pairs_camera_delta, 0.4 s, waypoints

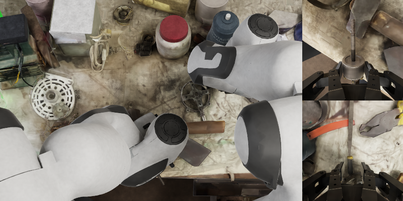R 198 -57 1262, -13 32 94, 27 92 -28, 34. L 2 170 1199, -12 35 93, 82 -50 29, 41. Camera 1244, 0 -29 -96

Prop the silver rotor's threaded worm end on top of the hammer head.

R: position x=-8 y=-1 z=+22 rotation rx=+0.1 ry=+0.0 rz=+0.1 grip=-1 | L: position x=+4 y=+11 z=+9 rotation rx=+0.4 ry=-0.2 rz=+1.7 grip=-40
